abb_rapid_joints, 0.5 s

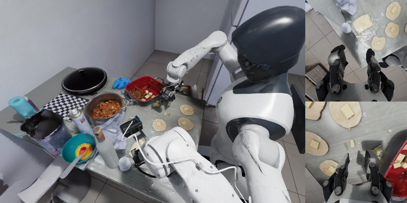R joints 44 -61 -36 -100 19 -18 50, 425 -56 350, 11 33 -94, 97 -23 4, 40. L joints 68 6 -105 -105 -22 -14 -86, 383 384 528, 42 -27 -87, -55 -84 -1, 51. Camera 265 591 1045, 25 -65 -71, -93 -36 0
T_ROB_R: MoveAbsJ [44.1,-61.1,-36.4,-100.1,19.1,-17.5,50.2], vmax, fine, tool0;
T_ROB_R: g_MoveTo 40.5;
T_ROB_L: MoveAbsJ [68.2,5.7,-105.3,-105.0,-21.8,-13.6,-86.3], vmax, fine, tool0;
T_ROB_L: g_MoveTo 50.6;

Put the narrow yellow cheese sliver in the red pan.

T_ROB_R: MoveAbsJ [40.9,-61.5,-36.8,-101.2,17.4,-16.1,48.9], vmax, fine, tool0;
T_ROB_R: g_MoveTo 42.0;
T_ROB_L: g_MoveTo 50.5;
